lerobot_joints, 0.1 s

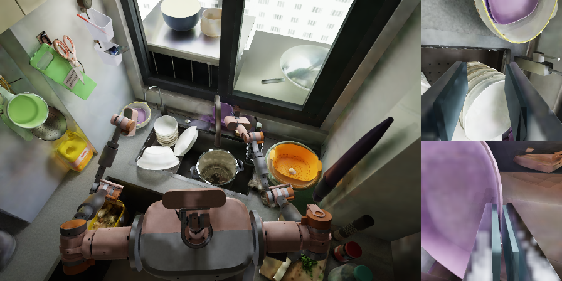R joints 139 -91 -99 -49 9 31 11, 814 -214 323, 91 15 -39, 6 -97 -22, 3. L joints -130 -82 114 -88 -14 88 -103, 709 348 383, 55 -9 -83, 81 -18 56, 26. Camera -173 -20 1507, 56 -4 -83, -4 -100 2
{"right_j1.pos": 139.3, "right_j2.pos": -90.8, "right_j3.pos": -99.4, "right_j4.pos": -48.9, "right_j5.pos": 9.1, "right_j6.pos": 31.3, "right_j7.pos": 11.0, "right_grip.pos": 4, "left_j1.pos": -129.6, "left_j2.pos": -82.2, "left_j3.pos": 114.5, "left_j4.pos": -88.0, "left_j5.pos": -14.3, "left_j6.pos": 88.0, "left_j7.pos": -103.5, "left_grip.pos": 34}

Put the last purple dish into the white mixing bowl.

{"right_j1.pos": 138.7, "right_j2.pos": -87.0, "right_j3.pos": -100.1, "right_j4.pos": -58.7, "right_j5.pos": 12.4, "right_j6.pos": 40.0, "right_j7.pos": 11.2, "right_grip.pos": 0, "left_j1.pos": -127.2, "left_j2.pos": -81.6, "left_j3.pos": 116.7, "left_j4.pos": -98.9, "left_j5.pos": -18.4, "left_j6.pos": 93.5, "left_j7.pos": -99.1, "left_grip.pos": 33}
